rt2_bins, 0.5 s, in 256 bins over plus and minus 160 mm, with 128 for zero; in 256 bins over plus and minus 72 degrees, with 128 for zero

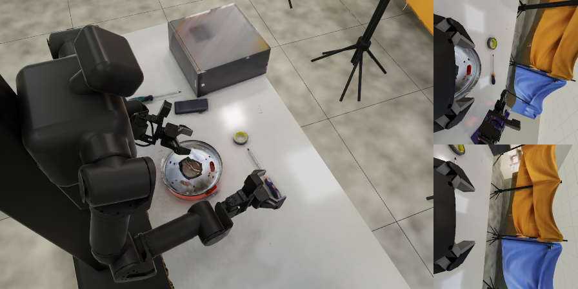R 465 -218 161, 96 14 -24, 15 -99 0, 107. L 257 46 163, 80 -48 -36, -36 -86 35, 107. Camera 81 -566 1189, 21 48 -85, 92 -39 0

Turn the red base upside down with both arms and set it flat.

0 128 128 128 128 128 128 0 123 183 96 140 135 138 0
